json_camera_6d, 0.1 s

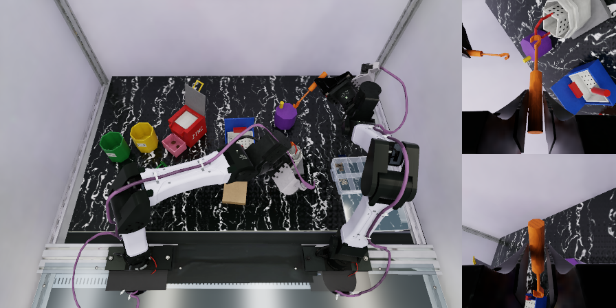R 302 -243 980, -33 -79 51, 64 21 74, 16. L 135 -20 871, 56 -10 82, -56 69 46, 16. Camera 952, -1 -51 -86
{"right": {"position": [0.302, -0.243, 0.980], "rotation": [0.692, -0.573, -0.440, 0.641, 0.206, 0.740], "gripper": 0.016}, "left": {"position": [0.135, -0.020, 0.871], "rotation": [0.615, 0.716, -0.331, -0.558, 0.691, 0.459], "gripper": 0.016}}

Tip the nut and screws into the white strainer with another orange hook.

{"right": {"position": [0.301, -0.250, 0.969], "rotation": [0.685, -0.562, -0.464, 0.647, 0.175, 0.742], "gripper": 0.000}, "left": {"position": [0.135, -0.020, 0.871], "rotation": [0.615, 0.716, -0.331, -0.558, 0.691, 0.459], "gripper": 0.000}}
